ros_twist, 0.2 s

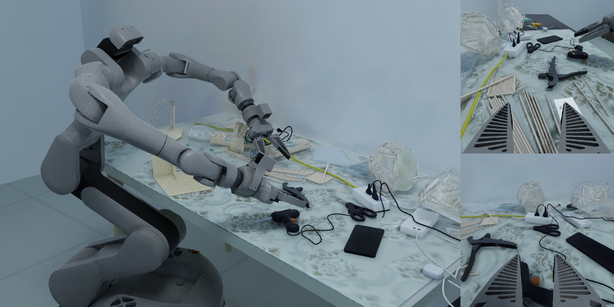R 642 -113 86, 55 68 -49, 78 -63 1, 63. L 484 262 69, 62 -49 -61, -61 -79 2, 97. Camera 970 -1610 792, -32 88 -34, 94 34 0

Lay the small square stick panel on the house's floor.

right_twist: {linear: {x: 0.084, y: -0.026, z: -0.004}, angular: {x: -0.02, y: 0.02, z: -0.23}}
right_gripper: {position: 0.063}
left_twist: {linear: {x: 0.059, y: 0.020, z: 0.012}, angular: {x: 0.03, y: 0.01, z: 0.14}}
left_gripper: {position: 0.099}
